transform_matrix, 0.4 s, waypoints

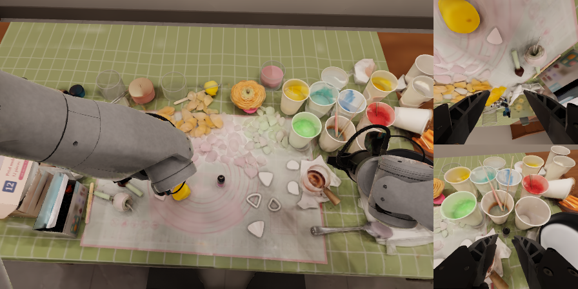R 403 -299 97, 58 -12 -81, -20 -98 1, 32. L 379 220 89, 27 44 -86, -63 75 19, 63. Camera 119 14 748, 44 1 -90, 3 -100 0
right matrix: 0.794 -0.198 0.575 0.403 -0.157 -0.980 -0.121 -0.299 0.588 0.006 -0.809 0.097; gripper: 0.032
left matrix: -0.727 -0.631 0.270 0.379 -0.489 0.753 0.441 0.220 -0.482 0.188 -0.856 0.089; gripper: 0.063

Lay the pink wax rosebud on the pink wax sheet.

right matrix: 0.794 -0.197 0.575 0.403 -0.156 -0.980 -0.120 -0.299 0.587 0.006 -0.810 0.097; gripper: 0.033
left matrix: -0.452 -0.890 -0.060 0.327 -0.887 0.442 0.135 0.301 -0.094 0.114 -0.989 0.080; gripper: 0.064
